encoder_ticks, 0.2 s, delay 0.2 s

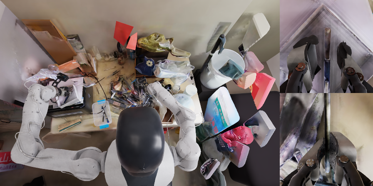R joints -31 -69 27 -64 -37 9 59, 554 -101 12, 36 20 -91, 49 -87 0, 6. L joints -45 -14 41 -81 -8 -26 -61, 472 481 279, 36 -19 -91, -46 -89 0, 26. Camera 55 -13 1265, 35 -2 -94, -7 -100 -1
1691,1262,2350,1317,1622,2151,2723,6,1538,1893,2513,1123,1952,1747,1352,26

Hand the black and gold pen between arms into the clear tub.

1701,1273,2360,1271,1622,2221,2767,0,1446,1914,2467,986,1882,1942,1235,26
